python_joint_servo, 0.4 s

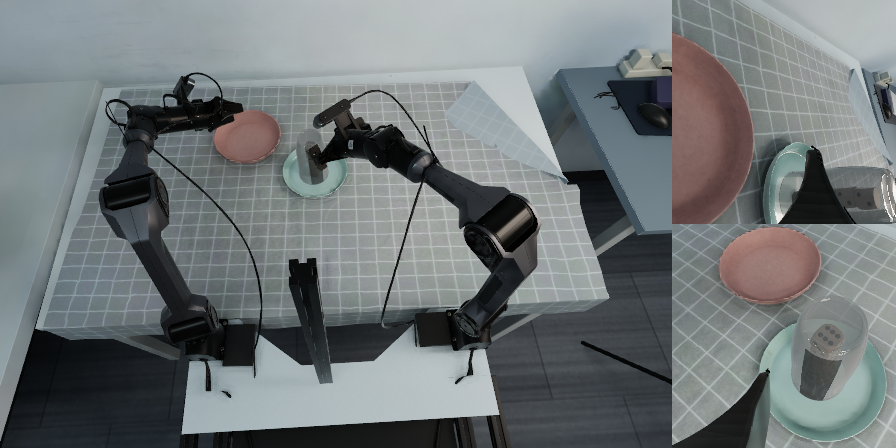R joints 36 96 -76 5 24 -5, 388 1 215, 59 47 -66, 61 -79 -3, 99. L joints 16 119 -94 -71 64 40, 515 241 192, 50 -74 -45, -20 -60 77, 49. Camera -196 -7 937, 46 0 -89, -4 -100 -2
right.servo_j([0.633, 1.676, -1.332, 0.080, 0.425, -0.082])
right.gripper.move(0.099)
left.servo_j([0.274, 2.075, -1.638, -1.238, 1.125, 0.705])
left.gripper.move(0.049)

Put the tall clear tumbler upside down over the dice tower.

right.servo_j([0.632, 1.671, -1.330, 0.056, 0.439, -0.065])
right.gripper.move(0.100)
left.gripper.move(0.050)
